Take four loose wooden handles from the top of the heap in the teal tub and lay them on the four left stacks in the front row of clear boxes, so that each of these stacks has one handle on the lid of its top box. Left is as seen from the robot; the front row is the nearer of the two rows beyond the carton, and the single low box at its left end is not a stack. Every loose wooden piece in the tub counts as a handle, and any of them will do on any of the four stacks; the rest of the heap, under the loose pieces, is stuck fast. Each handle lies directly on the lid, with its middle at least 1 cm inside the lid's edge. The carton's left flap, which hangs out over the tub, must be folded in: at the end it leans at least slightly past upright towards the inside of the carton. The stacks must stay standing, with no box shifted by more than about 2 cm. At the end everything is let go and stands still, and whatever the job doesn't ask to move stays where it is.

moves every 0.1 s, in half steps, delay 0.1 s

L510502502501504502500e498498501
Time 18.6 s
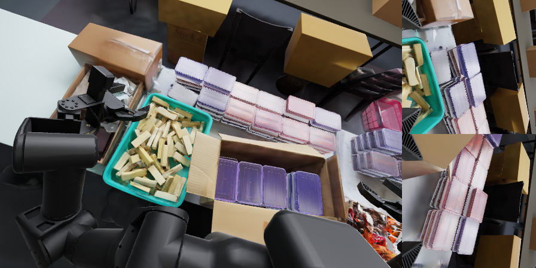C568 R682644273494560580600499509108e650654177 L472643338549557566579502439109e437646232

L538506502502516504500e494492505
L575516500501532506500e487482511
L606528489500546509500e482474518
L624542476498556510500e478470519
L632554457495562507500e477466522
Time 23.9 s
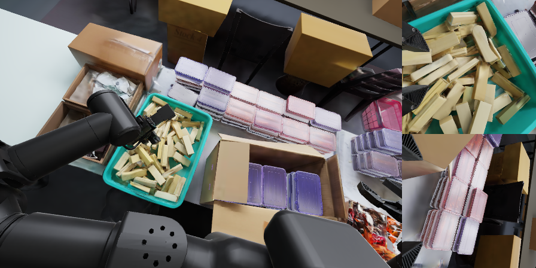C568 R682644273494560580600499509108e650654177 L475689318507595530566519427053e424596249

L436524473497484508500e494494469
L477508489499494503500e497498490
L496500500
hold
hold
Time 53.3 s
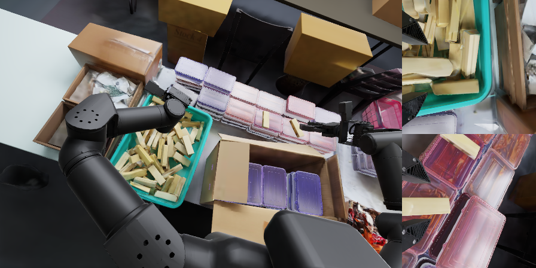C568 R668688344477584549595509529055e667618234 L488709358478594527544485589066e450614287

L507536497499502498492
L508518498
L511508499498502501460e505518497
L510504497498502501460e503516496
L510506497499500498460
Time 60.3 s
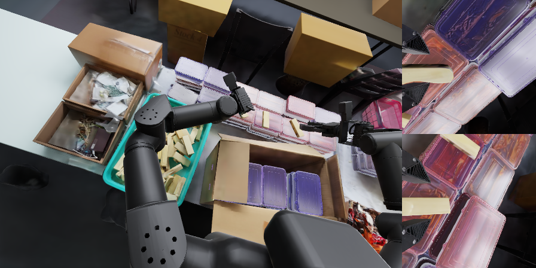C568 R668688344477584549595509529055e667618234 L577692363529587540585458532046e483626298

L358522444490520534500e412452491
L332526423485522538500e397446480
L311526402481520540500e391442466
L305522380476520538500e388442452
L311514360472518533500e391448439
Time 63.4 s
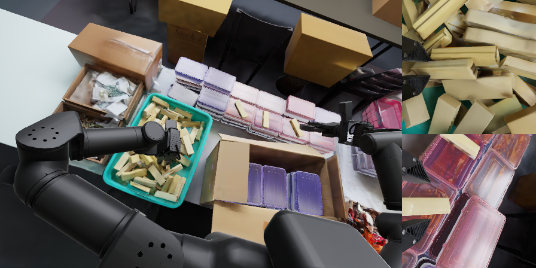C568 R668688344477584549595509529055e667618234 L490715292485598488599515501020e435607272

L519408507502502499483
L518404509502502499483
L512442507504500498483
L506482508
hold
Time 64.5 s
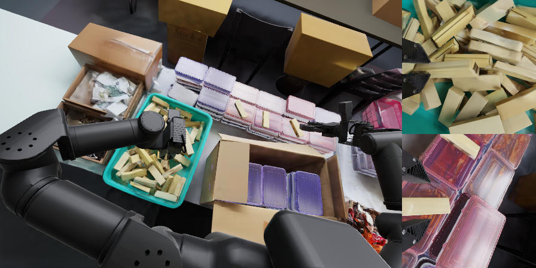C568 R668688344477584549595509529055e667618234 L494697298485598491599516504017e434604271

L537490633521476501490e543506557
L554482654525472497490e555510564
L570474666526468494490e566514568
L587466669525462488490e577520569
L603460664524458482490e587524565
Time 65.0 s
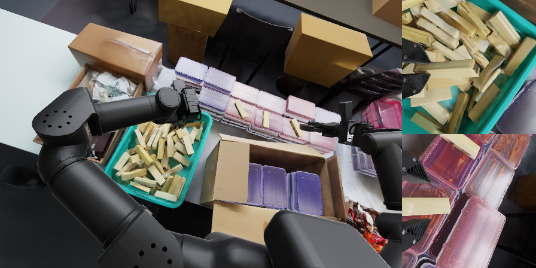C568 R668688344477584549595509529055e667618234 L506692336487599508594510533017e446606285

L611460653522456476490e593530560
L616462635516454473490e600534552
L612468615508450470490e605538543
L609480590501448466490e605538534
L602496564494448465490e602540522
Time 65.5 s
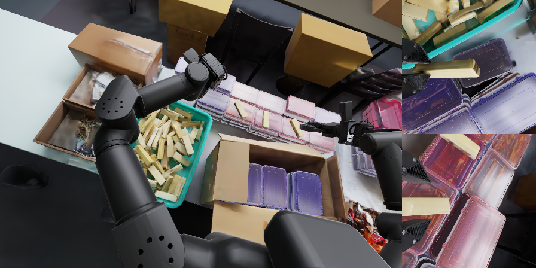C568 R668688344477584549595509529055e667618234 L532682372502598520570484570017e470614298

L591512541487450468490e600538514
L578526520483454473490e594536506
L570536502480460476490e582532501
L558544488479464479490e571528495
L549542481481470483490e556524493
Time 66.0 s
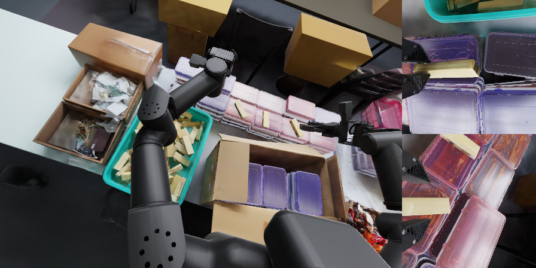C568 R668688344477584549595509529055e667618234 L551687380519597513529482594017e492622301

L536536478483480488490e543516493
L525522483490488494490e527510496
L514510491496496497490e513504498
L511504495
L509502496
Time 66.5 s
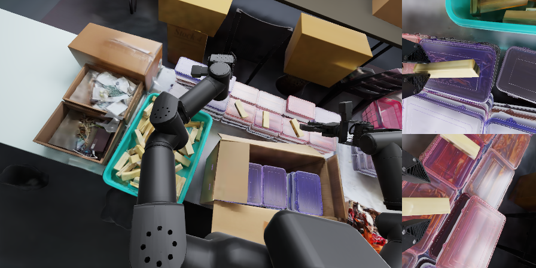C568 R668688344477584549595509529055e667618234 L556692378524597507515489598017e500625300

L509502496
L509502496
L509502496
L507502497
L504500498
hold
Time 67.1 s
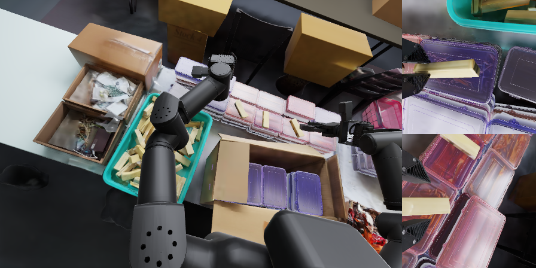C568 R668688344477584549595509529055e667618234 L557692377524597507516489598017e500625300

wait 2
L501522502
L503544505
L498540501
L497524499
L498508501500500500540
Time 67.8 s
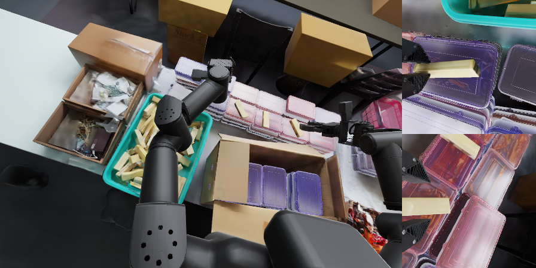C568 R668688344477584549595509529055e667618234 L558699378525597507516489598017e503626299

L500504500498500501540
L500502500498500501538
L500498500500500500519
L498498501500500500508
L494500501
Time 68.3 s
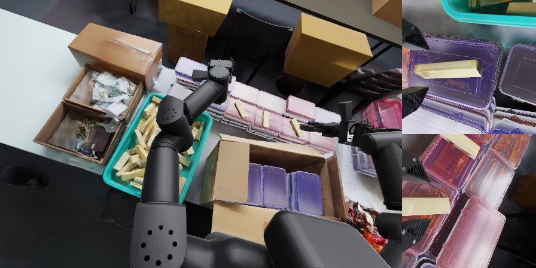C568 R668688344477584549595509529055e667618234 L558699378525597506516489598058e504626299

L492500502
L496498502
hold
L497474499
L497450499
L501434502
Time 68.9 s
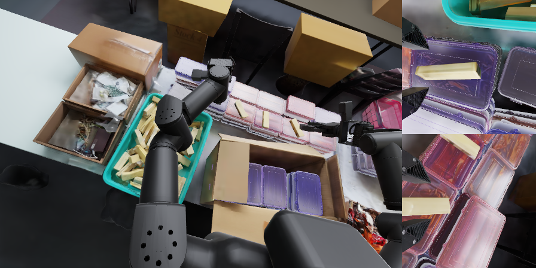C568 R668688344477584549595509529055e667618234 L557697377524597505516491598060e503625299

L501430502
L499456503
L500484504
hold
hold
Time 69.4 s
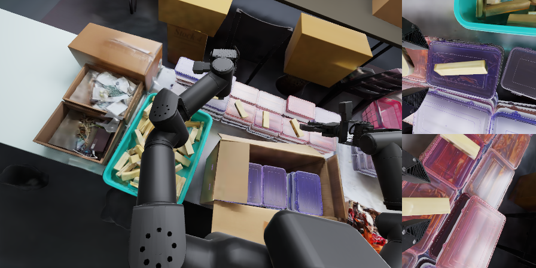C568 R668688344477584549595509529055e667618234 L558686377525597506516490598060e500622301

hold
hold
hold
hold
hold
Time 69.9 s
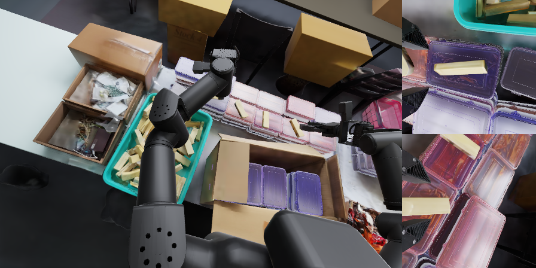C568 R668688344477584549595509529055e667618234 L558686377525597506516490598060e500622301

hold
hold
hold
hold
hold
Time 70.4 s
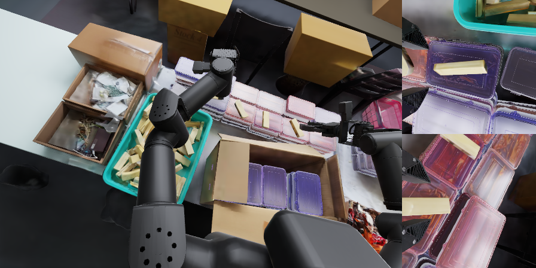C568 R668688344477584549595509529055e667618234 L558686377525597506516490598060e500622301

done
